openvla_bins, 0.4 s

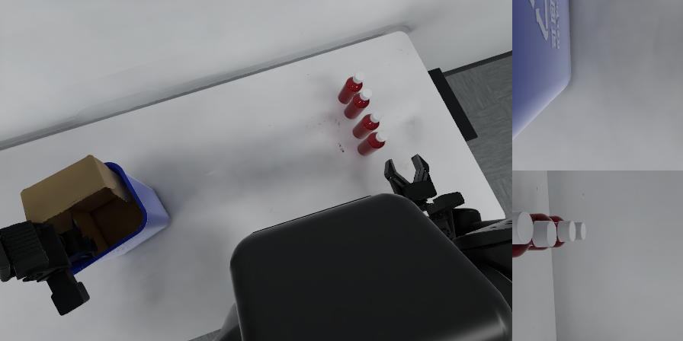R 416 -30 744, -18 -93 32, 98 -18 4, 71. L -425 199 658, -9 28 96, -84 50 -23, 14. Camera 859, 0 -22 -97

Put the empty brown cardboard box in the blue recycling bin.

128 128 128 128 128 128 171 129 126 123 129 128 128 35
